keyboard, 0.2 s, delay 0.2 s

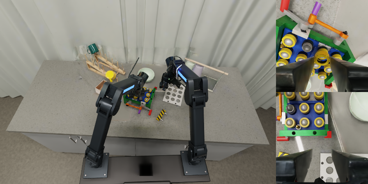R 161 874 648, -31 94 11, 33 0 94, 36. L -13 912 581, -4 97 25, -99 0 -15, 28. Camera 1059, 0 83 56, 100 0 0

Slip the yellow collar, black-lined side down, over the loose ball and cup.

R> x1 L> d1 f8 w1 e1 x28
